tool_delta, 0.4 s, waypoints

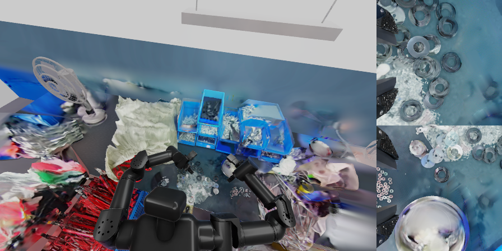R 370 1075 424, -11 99 13, 77 0 63, 58. L 40 1171 528, 24 95 20, 68 -2 -74, 53. Camera 1234, 2 75 66, 100 -3 0

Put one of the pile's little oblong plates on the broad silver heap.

R500500500500500500499 L402453458494468541472
